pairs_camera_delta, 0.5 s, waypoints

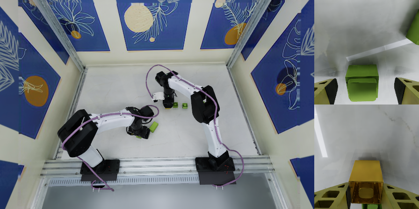R 71 -2 942, 3 53 85, 1 -85 53, 30. L -103 180 861, 2 52 85, 96 24 -17, 63. Camera 851, -1 -51 -86

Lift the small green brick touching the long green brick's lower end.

R: position x=-3 y=-5 z=+1 rotation rx=+1.0 ry=-0.8 rz=+0.1 grip=+34 | L: position x=-4 y=+3 z=-1 rotation rx=-0.4 ry=-1.4 rz=+0.3 grip=-39
